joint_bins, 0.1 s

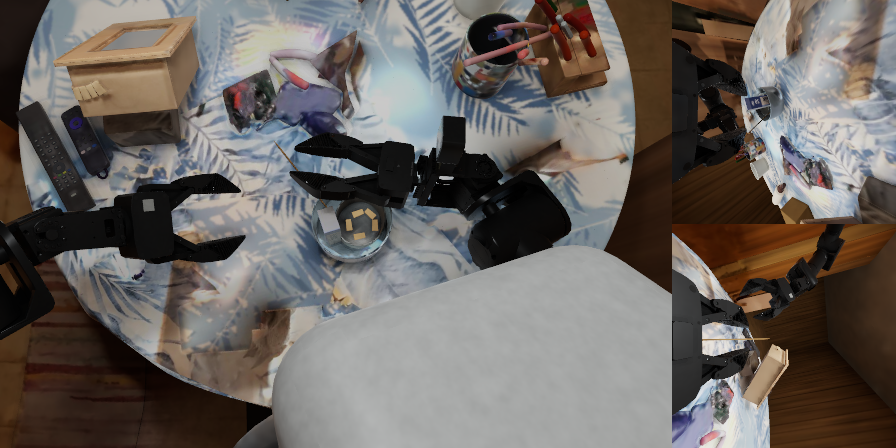R joints -5 -17 27 -94 -23 5 53, 387 92 191, 20 98 1, 96 -19 -21, 38. L joints 14 100 -22 -127 -148 9 21, 315 183 186, 21 -71 -67, 96 3 28, 60. Camera 147 53 870, 21 -1 -98, -6 -100 0

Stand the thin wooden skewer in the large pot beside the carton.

128 128 128 128 128 130 128 193 128 128 128 128 128 128 128 165
